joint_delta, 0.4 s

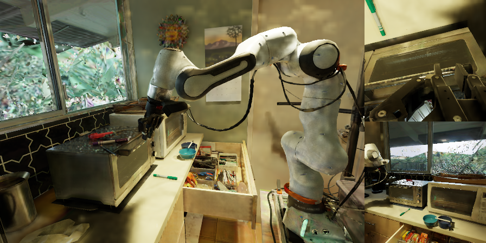R joints 24 -7 -5 -114 -13 130 32, 598 165 299, 39 -3 -92, 14 99 3, 25. Camera 203 765 517, 36 -90 -23, -93 -36 -4

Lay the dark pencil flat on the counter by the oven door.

R518658521731479381612501
